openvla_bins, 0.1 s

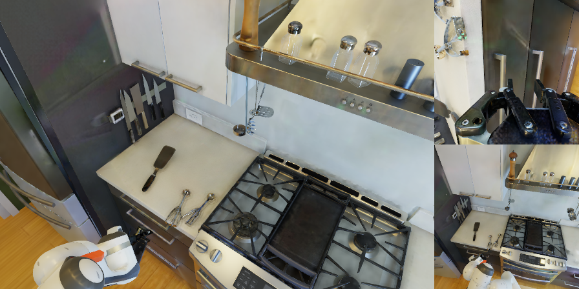R -321 429 1299, 44 3 90, -36 92 15, 40. Camera 1164, 0 -71 -70

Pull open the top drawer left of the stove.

127 126 131 128 128 127 116
